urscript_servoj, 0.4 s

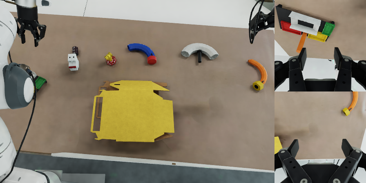R joints 6 -3 -7 -89 -2 85 1, 528 -419 380, -1 -2 -100, -3 -100 2, 87. L joints -9 29 13 -70 8 72 13, 567 503 209, -47 18 -86, -13 -98 -13, 54. Camera 8 1 965, 43 2 -90, 7 -100 2
servoj([0.1008, -0.0556, -0.1273, -1.5561, -0.0281, 1.4866, 0.0168]) # right
rq_move(2) # right
servoj([-0.1578, 0.5003, 0.2190, -1.2219, 0.1376, 1.2541, 0.2230]) # left
rq_move(97) # left

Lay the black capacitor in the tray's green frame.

rq_move(0) # right
servoj([-0.2012, 0.4420, 0.2011, -1.3499, 0.0413, 1.5040, 0.0035]) # left
